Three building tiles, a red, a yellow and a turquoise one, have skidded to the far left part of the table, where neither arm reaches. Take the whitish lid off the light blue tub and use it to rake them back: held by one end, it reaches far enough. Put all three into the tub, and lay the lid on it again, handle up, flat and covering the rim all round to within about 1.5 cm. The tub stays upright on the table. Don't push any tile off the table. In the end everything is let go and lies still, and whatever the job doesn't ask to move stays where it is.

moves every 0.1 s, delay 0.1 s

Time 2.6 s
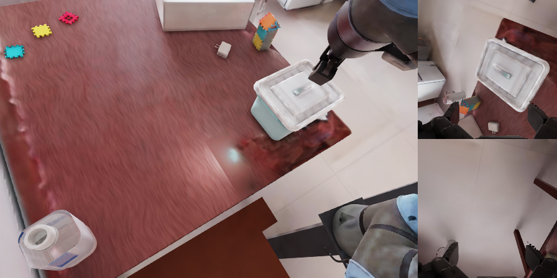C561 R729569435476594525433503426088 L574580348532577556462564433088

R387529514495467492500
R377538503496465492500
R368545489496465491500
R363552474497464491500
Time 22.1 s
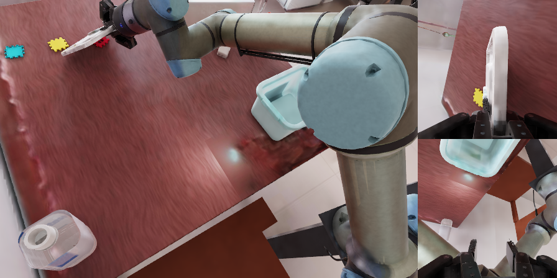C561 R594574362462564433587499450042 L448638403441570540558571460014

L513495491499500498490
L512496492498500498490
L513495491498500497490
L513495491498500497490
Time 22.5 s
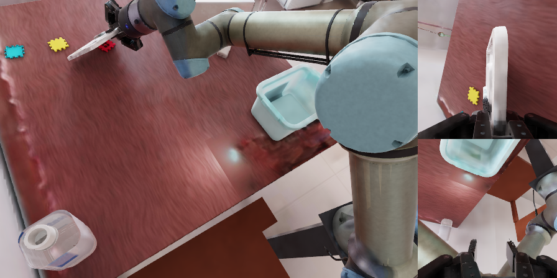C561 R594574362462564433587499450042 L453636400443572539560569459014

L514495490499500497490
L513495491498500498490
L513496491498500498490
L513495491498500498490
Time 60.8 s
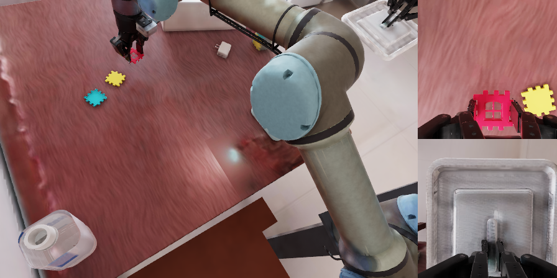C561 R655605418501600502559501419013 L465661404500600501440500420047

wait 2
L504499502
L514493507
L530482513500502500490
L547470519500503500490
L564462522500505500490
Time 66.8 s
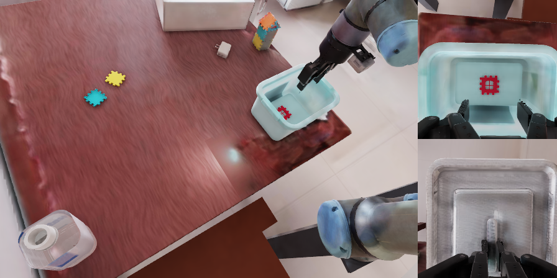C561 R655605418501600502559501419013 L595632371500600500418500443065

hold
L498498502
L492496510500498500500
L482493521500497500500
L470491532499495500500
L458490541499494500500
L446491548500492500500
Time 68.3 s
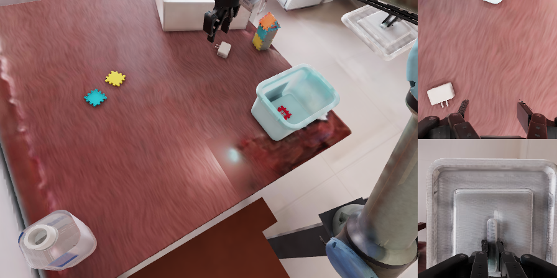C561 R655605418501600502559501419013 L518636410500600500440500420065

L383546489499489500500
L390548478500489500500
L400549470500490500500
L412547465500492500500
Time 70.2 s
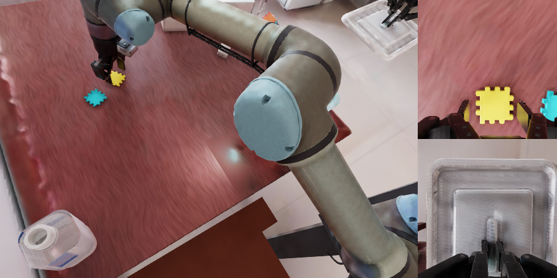C561 R655605418501600502559501419013 L452671389500600500459500409065

L500505499
hold
hold
hold
L500500500500500500460
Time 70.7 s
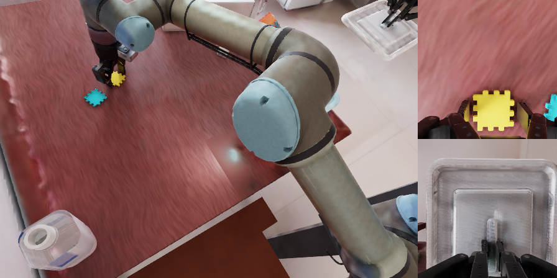C561 R655605418501600502559501419013 L452673389500600500459500409065

L500500500500500500460
L500500500500500500460
L502498499500500500460
L501493500500500500460
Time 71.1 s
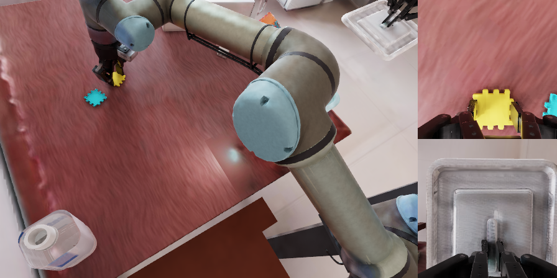C561 R655605418501600502559501419013 L452673389500600500459500409047

L501487500500500500460
L508469496
L515455491
L514463492
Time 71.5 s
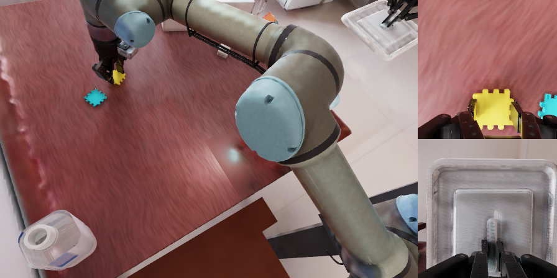C561 R655605418501600502559501419013 L455665387500600500459500409047

L506482497
L501497501
L500498501
L500498501
L500498501
L500498501
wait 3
L504497502
L515491509500501500490
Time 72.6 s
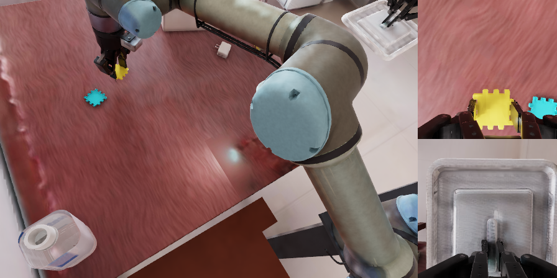C561 R655605418501600502559501419013 L456660386500600500459500409047

L531483519500503500490
L549474528500505500490
L566466533500507500490
L583460534500508500490
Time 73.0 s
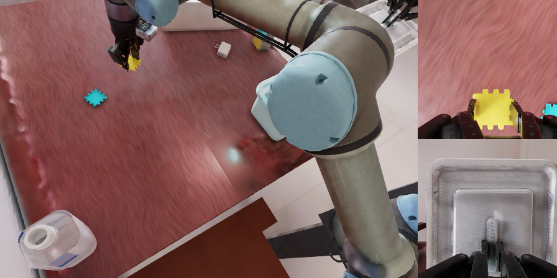C561 R655605418501600502559501419013 L471652395500600500454500411047

L596458531500510500490
L608458525500510500490
L616460515500511500490
L621463504500511500490
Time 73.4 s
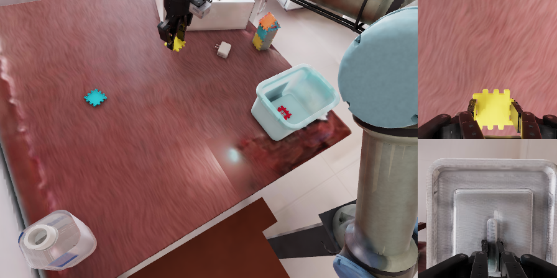C561 R655605418501600502559501419013 L508637405500600500443500418047

L622468492500512500490
L619474481500512500490
L613482470500512500490
L605489461500512500490
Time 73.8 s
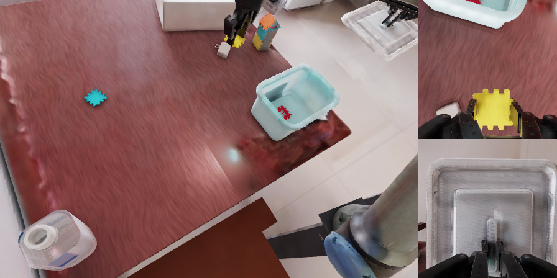C561 R655605418501600502559501419013 L551627400500600500432500427047

L594497454500511500490
L581502452500511500490
L567507452500509500490
L555509456500508500490
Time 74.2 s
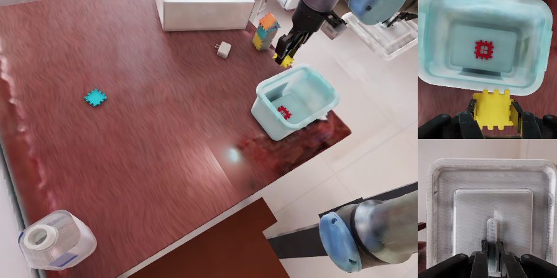C561 R655605418501600502559501419013 L580626385500600500423500436047

L542510462500506500490
L530509471500505500490
L517507482500503500490
L507504492
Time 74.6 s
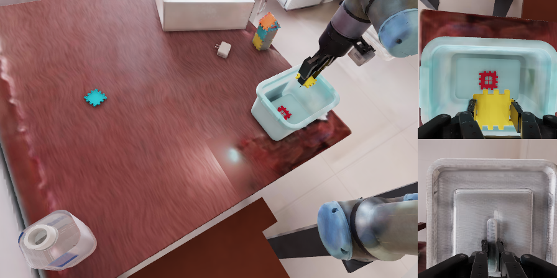C561 R655605418501600502559501419013 L595629372500600500418500442047

L501502498
hold
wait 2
L500507501
L500522505
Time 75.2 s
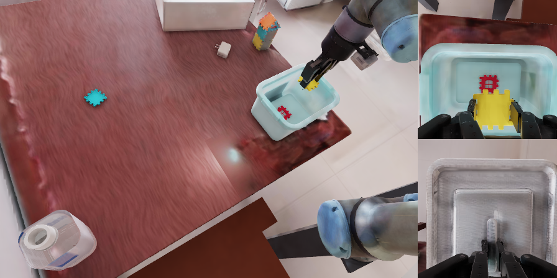C561 R655605418501600502559501419013 L595630372500600500418500442047

L500544508
L499562508
L500572504
L500572498
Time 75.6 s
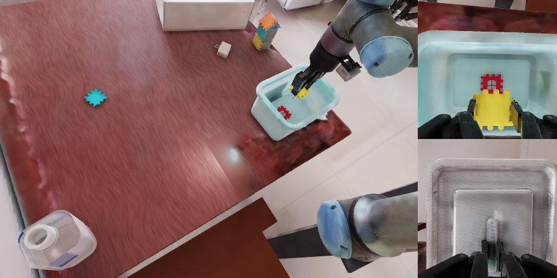C561 R655605418501600502559501419013 L595648374500600500418500442047

L501566493
L501553491
L501535492
L500516496
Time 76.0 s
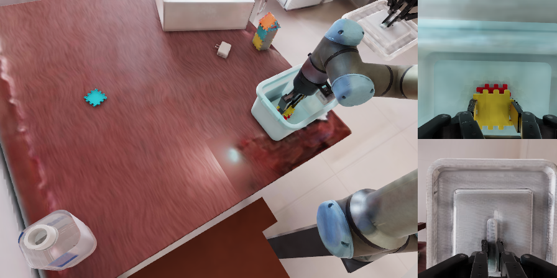C561 R655605418501600502559501419013 L595668372500600500418500442047

L500504499
hold
hold
hold
L500500500500500500518
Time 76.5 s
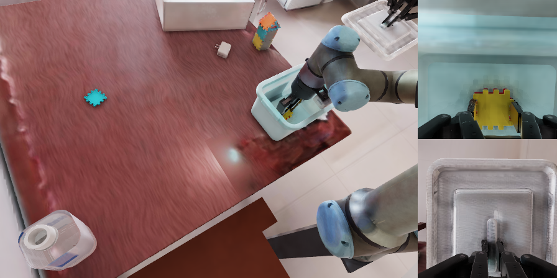C561 R655605418501600502559501419013 L595669371500600500418500442047

L500500500500500500518
L500496500500500500518
L500492500500500500512
L500475500
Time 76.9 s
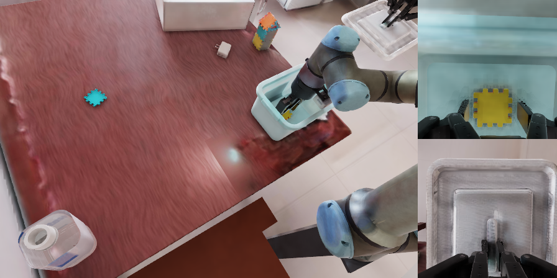C561 R655605418501600502559501419013 L595669371500600500418500442065

L500461500
L500449501
L500448501
L500447501
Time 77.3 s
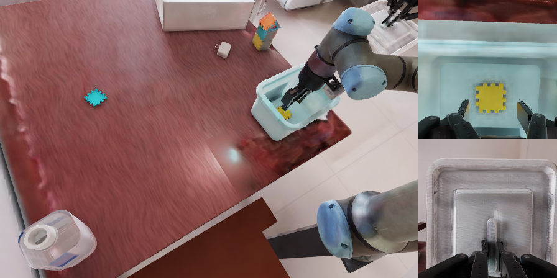C561 R655605418501600502559501419013 L595653371500600499418500442065

L500447500
L500449500
L500451500
L500469501
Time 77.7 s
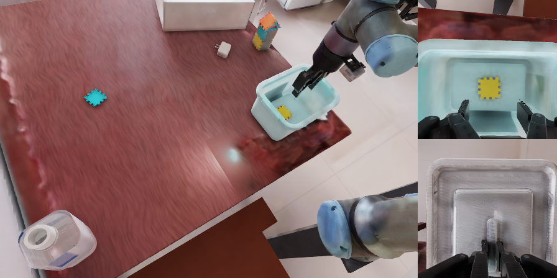C561 R655605418501600502559501419013 L595635371500600500418500442065

L500486500
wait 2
L498499502
L491497509
L479493520500498500500
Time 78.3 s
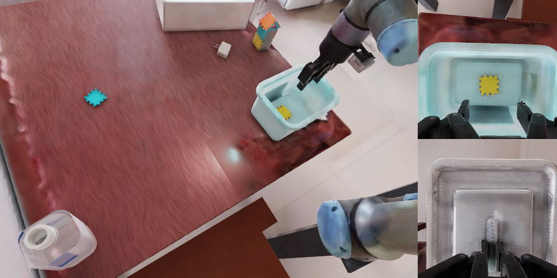C561 R655605418501600502559501419013 L595631372500600500418500442065

L466491530500496500500
L453490537500494500500
L440492542500494500500
L426495545500494500500
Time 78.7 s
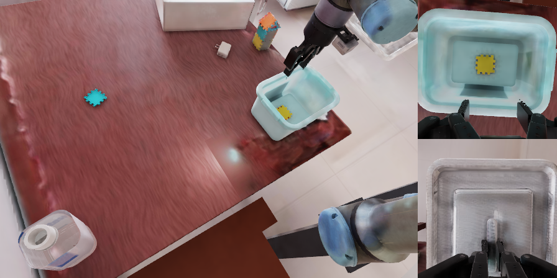C561 R655605418501600502559501419013 L579628385500600500422500438065

L412500544500493500500
L399506539500492500500
L387513531500491500500
L378521521499492500500
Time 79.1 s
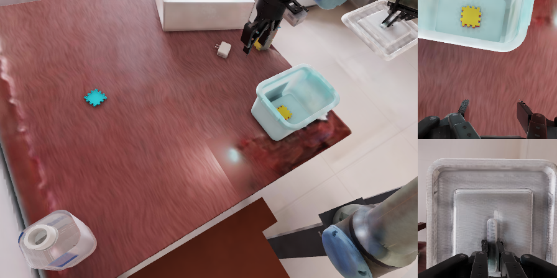C561 R655605418501600502559501419013 L545629399500600500428500430065

L372528509499492500500
L369535495499492500500
L370540481500491500500
L375545468500491500500
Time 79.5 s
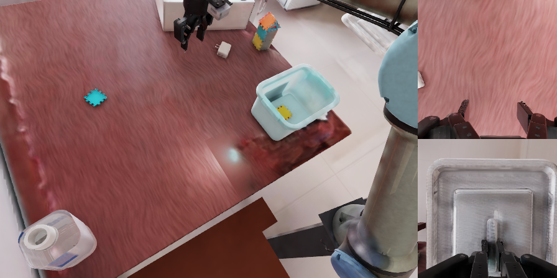C561 R655605418501600502559501419013 L498640399500600500436500423065

L383547458500492500500
L395548451500493499500
L409546447500494499500
L425543448500494500500
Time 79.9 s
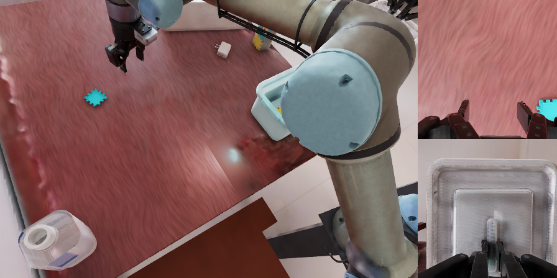C561 R655605418501600502559501419013 L463654385500600500442500418065

L442537453499495500500
L458528463499497500500
L475518476
L489508489
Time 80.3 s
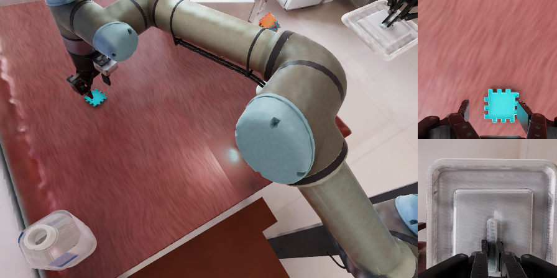C561 R655605418501600502559501419013 L442667368500600500447500415065

L497503497
hold
hold
hold
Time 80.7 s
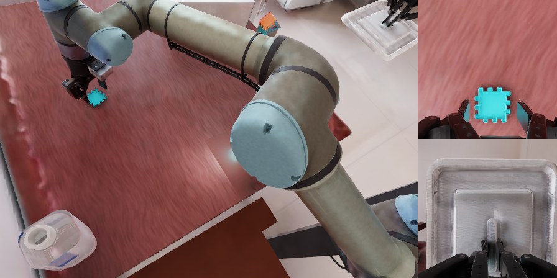C561 R655605418501600502559501419013 L441667368500600500447500415065

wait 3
L500506500
L499517501
L499522501
L500515501
L501505500
hold
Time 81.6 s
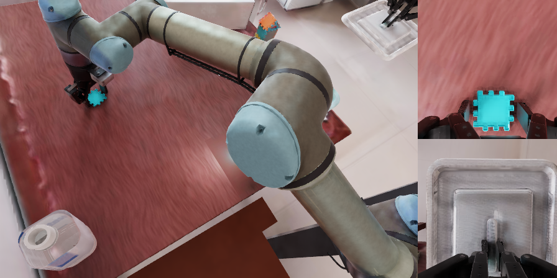C561 R655605418501600502559501419013 L441673368500600500447500415065

hold
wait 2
L500500500500499500460
L500499500501499500460
L500499500501499500460
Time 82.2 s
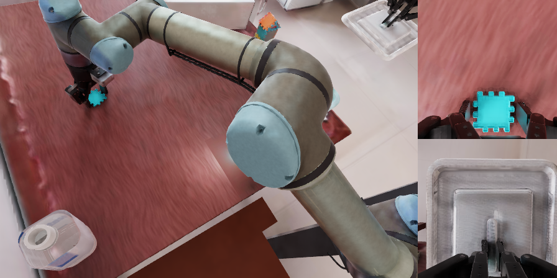C561 R655605418501600502559501419013 L441673368500600500447500415047

L501499499500500500460
L500491500500500500460
L500485500500500500460
L508468496
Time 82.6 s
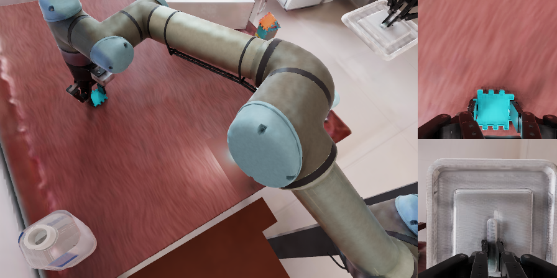C561 R655605418501600502559501419013 L441671368501600500447500415047

L516455492
L515464493
L506483497
hold
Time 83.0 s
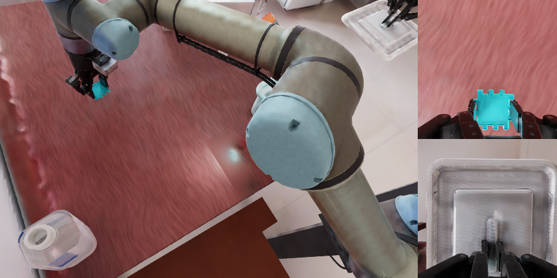C561 R655605418501600502559501419013 L445660366500600500447500415047

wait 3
L504498503
L515492513500501500490
L532482527500503500490
L549469540501504501490
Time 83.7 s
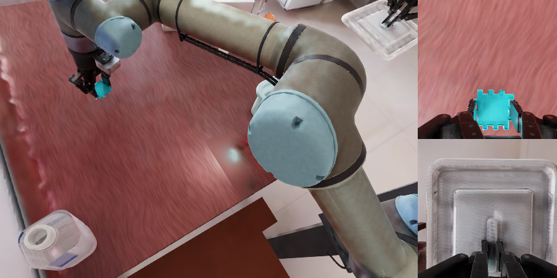C561 R655605418501600502559501419013 L450658370501600499446500416047

L567462548501505501490
L585458552500506500490
L601455552500507500490
L613454545500508500490
